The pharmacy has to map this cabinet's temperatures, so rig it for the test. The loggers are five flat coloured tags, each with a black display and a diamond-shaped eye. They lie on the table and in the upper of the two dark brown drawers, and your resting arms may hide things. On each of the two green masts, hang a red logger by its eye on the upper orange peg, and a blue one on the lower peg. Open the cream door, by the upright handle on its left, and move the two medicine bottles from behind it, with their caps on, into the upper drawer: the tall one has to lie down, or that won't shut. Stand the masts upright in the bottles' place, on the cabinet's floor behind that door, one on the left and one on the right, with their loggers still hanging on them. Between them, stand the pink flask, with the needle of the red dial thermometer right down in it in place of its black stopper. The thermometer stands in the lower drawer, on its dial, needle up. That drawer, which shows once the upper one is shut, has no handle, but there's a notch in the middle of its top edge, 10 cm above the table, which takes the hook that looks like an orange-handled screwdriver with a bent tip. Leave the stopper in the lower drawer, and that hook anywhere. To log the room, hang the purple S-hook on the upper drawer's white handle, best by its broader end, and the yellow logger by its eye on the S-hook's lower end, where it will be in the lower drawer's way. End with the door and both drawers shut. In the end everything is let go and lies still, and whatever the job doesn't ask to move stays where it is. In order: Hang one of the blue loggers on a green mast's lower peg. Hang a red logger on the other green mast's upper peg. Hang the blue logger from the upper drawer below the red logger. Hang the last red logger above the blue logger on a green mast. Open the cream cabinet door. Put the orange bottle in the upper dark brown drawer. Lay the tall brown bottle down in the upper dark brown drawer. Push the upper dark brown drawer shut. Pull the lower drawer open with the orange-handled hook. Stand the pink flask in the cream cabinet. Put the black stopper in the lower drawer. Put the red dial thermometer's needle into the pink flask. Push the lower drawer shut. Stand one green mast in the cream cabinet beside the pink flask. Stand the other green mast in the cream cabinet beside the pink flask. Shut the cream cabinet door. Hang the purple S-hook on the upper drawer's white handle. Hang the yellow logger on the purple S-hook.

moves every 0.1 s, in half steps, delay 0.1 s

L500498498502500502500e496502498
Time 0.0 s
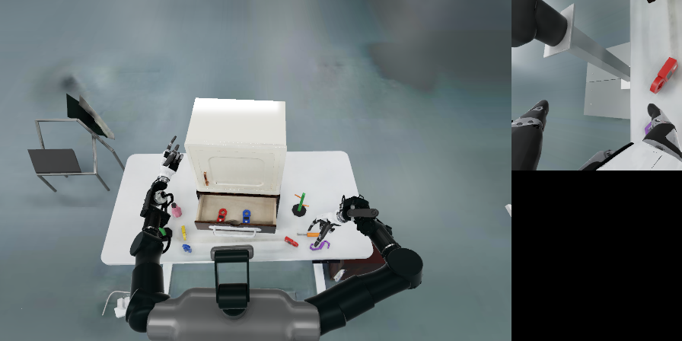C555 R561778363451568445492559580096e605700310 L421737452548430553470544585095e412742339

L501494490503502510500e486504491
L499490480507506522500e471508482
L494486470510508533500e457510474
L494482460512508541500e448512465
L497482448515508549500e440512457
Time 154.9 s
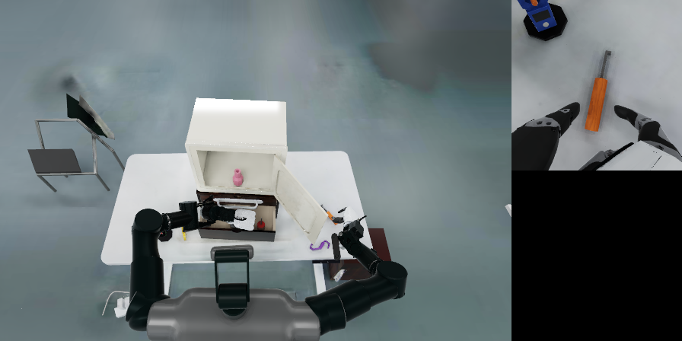C555 R597804401465585539573498568035e605726309 L490800383486597521599516496019e417718347

L500504502500500500516e506492502
L500502502500502500512e506490502
hold
hold
hold
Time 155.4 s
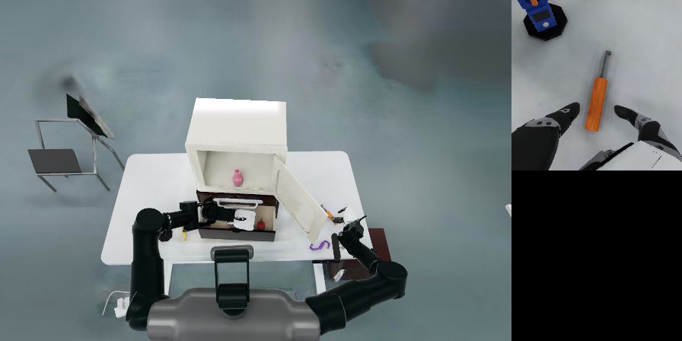C555 R597804401465585539573498568035e605726309 L490801383486597521599515495024e418717348

hold
L500490498
L502480496
L502462492
L505450490
L505444490
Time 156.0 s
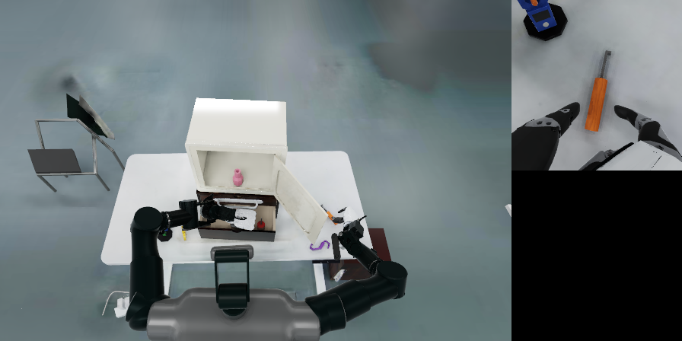C555 R597804401465585539573498568035e605726309 L491796382485597521599516495024e417715348

L505444490
L502456492
L502468494
L500484498
L500492500
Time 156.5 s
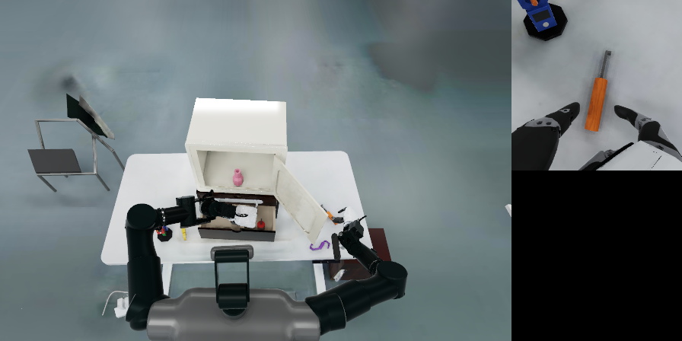C555 R597804401465585539573498568035e605726309 L492786380486597521599516495024e415709347

hold
hold
L504500502502498498500e500502500
L513506513510498499500e508506502
L527514522520496497500e520510505
L543518524526498493500e530514508
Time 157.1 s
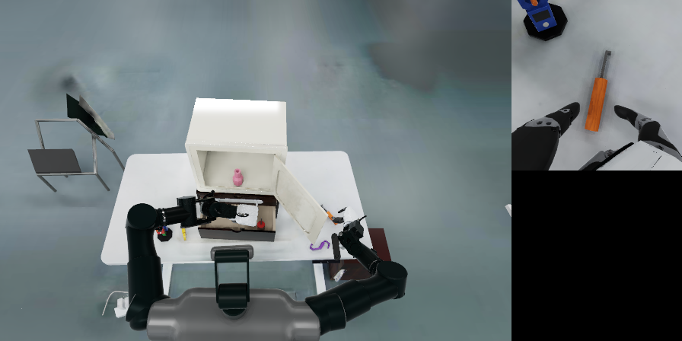C555 R597804401465585539573498568036e605726309 L494786383486595527599515498025e416709347

L551516521529500492500e536518508
L557510517531500490500e538520508
L559504511531500488500e538520506
L556498503527502487500e534518504
L544496496521504489500e526514501
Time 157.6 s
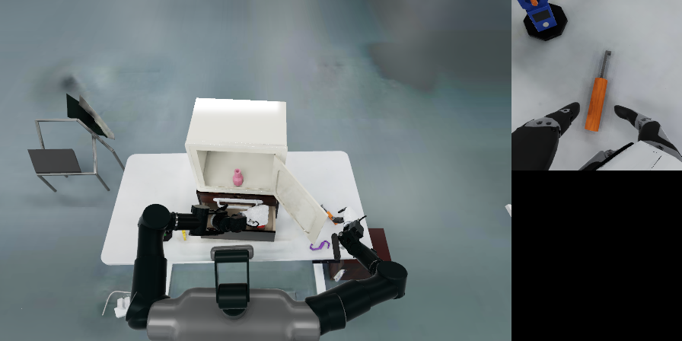C555 R597804401465585539573498568036e605726309 L507787390494585553600505503025e424713349

L528498494512502493500e516510501
L510502495e506506500
L502504496
L500504498
hold
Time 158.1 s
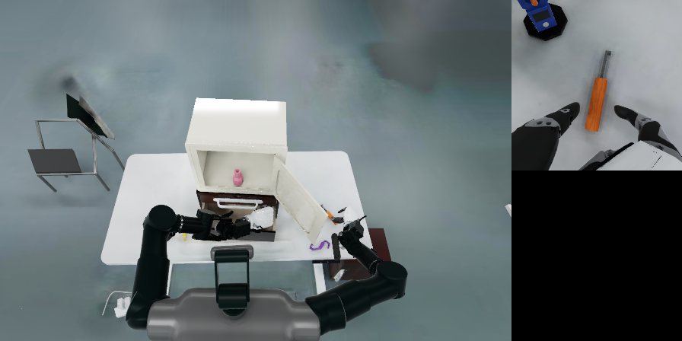C555 R597804401465585539573498568036e605726309 L512786389498581559600501502025e427715349

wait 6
L503500490488498491500e488506499
L510492468464492472500e462520496
L515468455441486449500e433534488
L512436459433486436500e419540479
L503418480445486437500e423538476
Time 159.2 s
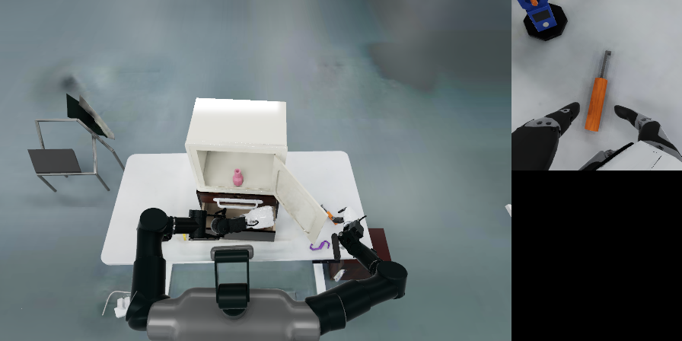C555 R597804401465585539573498568036e605726309 L516782381519593532597477511025e420719348

L496434498468488456500e447526481
L492472502487494483500e476510491
L496492500
hold
hold
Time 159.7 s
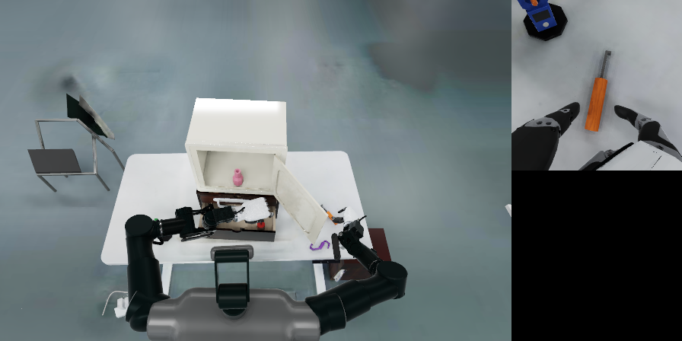C555 R597804401465585539573498568036e605726309 L516772379540590515587457523025e411724345

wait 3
L500504504504502502500
L498508506508502506500
L497516512515502515496
L497520514519504519500
L497524514523506523500
L495528518527504526500
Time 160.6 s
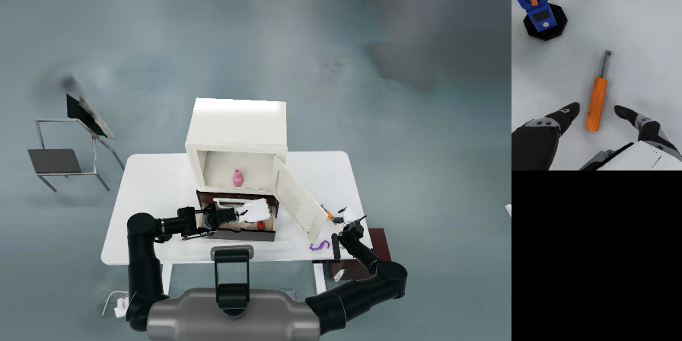C555 R597804401465585539573498568036e605726309 L514775382531592524592465516025e413722346

L497528518527506526500
L497530518527506528500
L497528520527506528500
L497528516527506528500
L497530518525504523500
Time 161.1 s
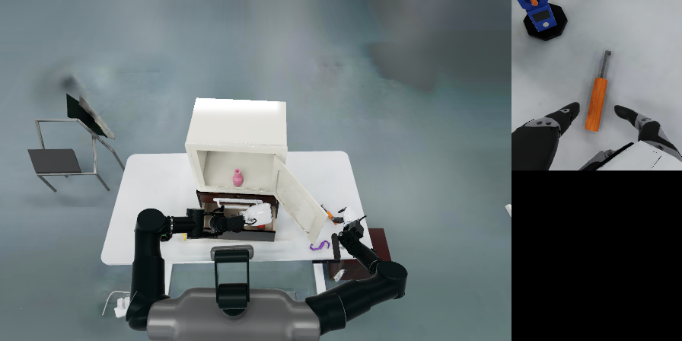C555 R597804401465585539573498568036e605726309 L512783387510589545599486506025e420718348

L499534516523506521500
L499536512515504515500e540488504
L502530508510502509500e536488504
L502522508508502506500
L502514504
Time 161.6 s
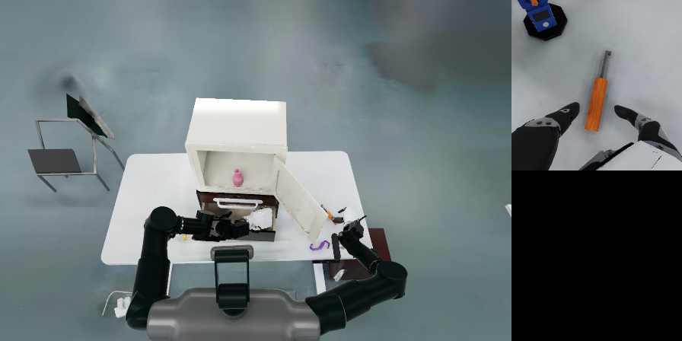C555 R597804401465585539573498568036e605726309 L511791390499582558600500502025e428717349

L502514502
L502516504
L502518502e516496501
L502516502e518494501
L502508502
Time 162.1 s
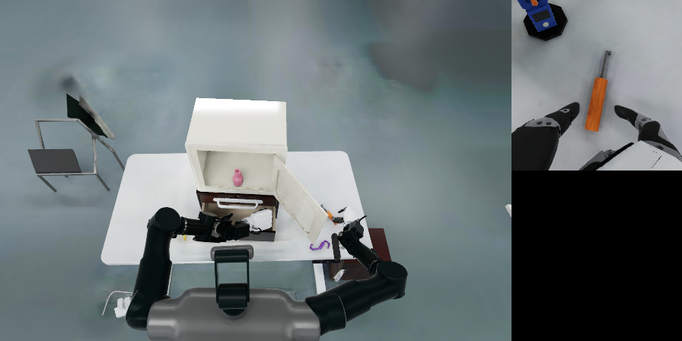C555 R597804401465585539573498568036e605726309 L511795391498582558600500502025e430718349

L502506502
L502508502
L502506502
hold
hold
